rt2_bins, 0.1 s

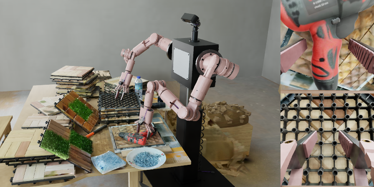R 398 -251 144, 43 26 -86, 54 -84 1, 45. L 378 181 47, 12 -7 -99, 42 -90 12, 80. Camera 944 1675 908, -32 -88 -34, -94 35 0

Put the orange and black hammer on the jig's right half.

0 129 129 137 128 128 128 108 126 129 139 128 128 128 1
